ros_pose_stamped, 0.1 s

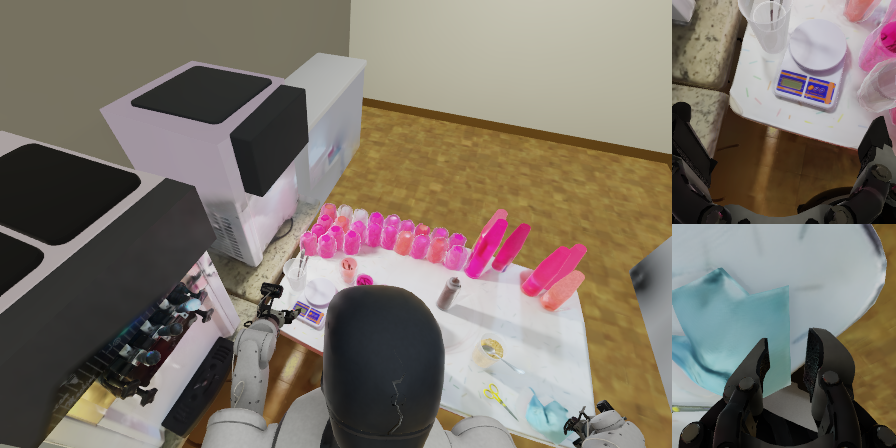R 139 -763 34, 17 -16 -97, -88 -46 -9, 29. L 455 247 271, 80 -12 -59, -16 -99 -1, 121. Camera -77 49 1285, 68 1 -73, 3 -100 1
right_pose: {position: {x: 0.1386, y: -0.7625, z: 0.0338}, orientation: {x: 0.846, y: -0.520, z: 0.116, w: 0.021}}
right_gripper: {position: 0.0294}
left_pose: {position: {x: 0.4551, y: 0.2466, z: 0.2708}, orientation: {x: 0.888, y: -0.071, z: 0.453, w: 0.031}}
left_gripper: {position: 0.1206}

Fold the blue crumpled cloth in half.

right_pose: {position: {x: 0.1374, y: -0.7615, z: 0.0331}, orientation: {x: 0.845, y: -0.521, z: 0.115, w: 0.020}}
right_gripper: {position: 0.0306}
